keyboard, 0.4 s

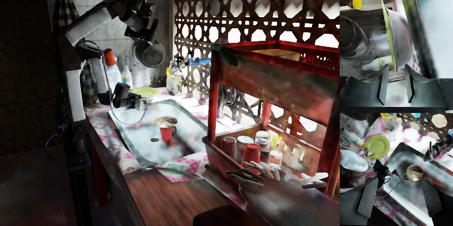R -111 138 1221, 37 43 82, 86 16 -48, 86. L -204 490 1464, 52 20 83, -15 98 -14, 31. Camera 550, 0 37 93, 100 0 0

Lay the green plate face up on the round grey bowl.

L> d11 r29 s33 e5 l5 z40
